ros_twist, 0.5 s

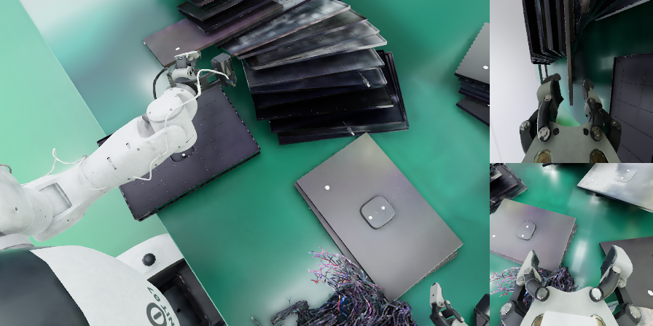R 564 -327 181, 79 24 -56, 30 -96 1, 120. L 431 466 155, 58 68 -46, -7 -52 -85, 38. Camera 251 -13 908, 17 24 -96, 81 -58 0

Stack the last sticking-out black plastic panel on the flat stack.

right_twist: {linear: {x: 0.000, y: 0.000, z: 0.000}, angular: {x: 0.00, y: 0.00, z: 0.00}}
right_gripper: {position: 0.120}
left_twist: {linear: {x: 0.003, y: 0.021, z: -0.004}, angular: {x: 0.00, y: -0.01, z: 0.07}}
left_gripper: {position: 0.038}
